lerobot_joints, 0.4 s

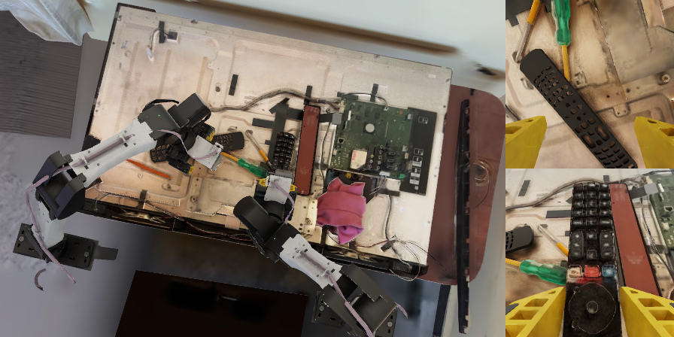R joints 60 98 49 -8 42 46, 278 -131 82, 78 3 -63, 3 -100 -1, 47. L joints -39 120 100 -59 17 67, 314 80 99, -5 -33 -94, -95 30 -5, 78. Camera 57 -118 1471, 18 4 -98, 22 -98 0
{"right_j1.pos": 60.2, "right_j2.pos": 97.5, "right_j3.pos": 48.6, "right_j4.pos": -8.0, "right_j5.pos": 41.6, "right_j6.pos": 45.9, "right_grip.pos": 50, "left_j1.pos": -39.4, "left_j2.pos": 120.3, "left_j3.pos": 99.5, "left_j4.pos": -59.1, "left_j5.pos": 17.1, "left_j6.pos": 66.9, "left_grip.pos": 83}

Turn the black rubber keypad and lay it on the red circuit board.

{"right_j1.pos": 40.5, "right_j2.pos": 99.8, "right_j3.pos": 50.2, "right_j4.pos": -0.2, "right_j5.pos": 26.3, "right_j6.pos": 25.6, "right_grip.pos": 38, "left_j1.pos": -36.0, "left_j2.pos": 114.1, "left_j3.pos": 85.2, "left_j4.pos": -42.1, "left_j5.pos": 14.6, "left_j6.pos": 33.1, "left_grip.pos": 69}
